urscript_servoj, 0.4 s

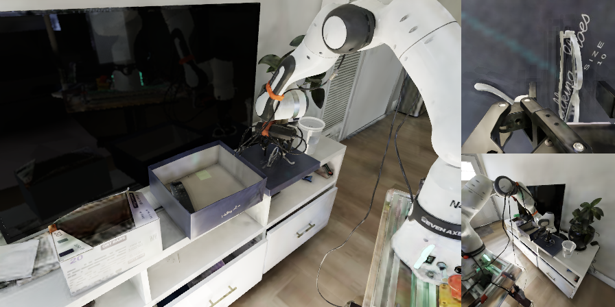R joints -24 51 -10 -101 15 152 42, 524 -355 246, 0 0 -100, 100 9 0, 64. Camera 164 679 918, 41 -75 -53, -86 -50 5
servoj([-0.4172, 0.8827, -0.1703, -1.7679, 0.2670, 2.6495, 0.7313])
rq_move(66)

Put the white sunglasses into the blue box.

servoj([-0.4256, 0.9142, -0.1657, -1.7260, 0.2682, 2.6325, 0.7304])
rq_move(193)
